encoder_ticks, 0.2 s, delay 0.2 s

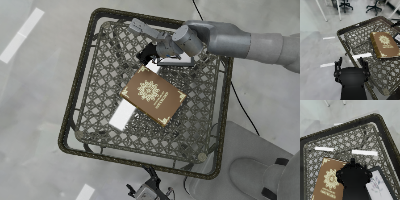R joints 60 17 -57 -45 77 44 -19, 693 -142 84, 60 19 -78, 12 -98 -15, 0. L joints 7 23 2 -125 -31 61 10, 464 237 142, 80 -12 -59, -15 -99 0, 69. Camera 481 136 937, 10 -17 -98, -86 -51 0
2735,2238,1394,1535,2926,2545,1833,0,2127,2310,2069,628,1690,2740,2165,69

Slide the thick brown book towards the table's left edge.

2752,2163,1401,1629,2926,2500,1826,0,2127,2310,2069,628,1690,2740,2165,69
